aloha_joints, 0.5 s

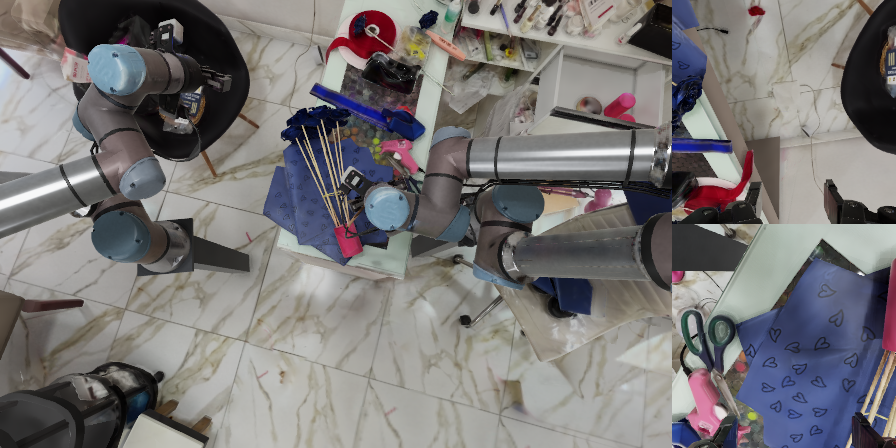R joints 161 -105 138 -127 -112 52, 79 -149 129, 38 -7 -92, -29 94 -18, 88. L joints 26 -117 135 -138 -72 -28, 368 219 265, 50 -29 -82, 50 86 0, 53. Camera -165 -27 1014, 18 -1 -98, -9 -100 -1
[0.458, -2.043, 2.358, -2.405, -1.249, -0.489, 0.60, 2.806, -1.827, 2.417, -2.222, -1.952, 0.904, 1.00]

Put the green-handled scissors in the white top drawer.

[0.458, -2.043, 2.358, -2.405, -1.249, -0.489, 0.60, 2.194, -2.075, 2.592, -2.098, -1.675, 0.249, 1.00]
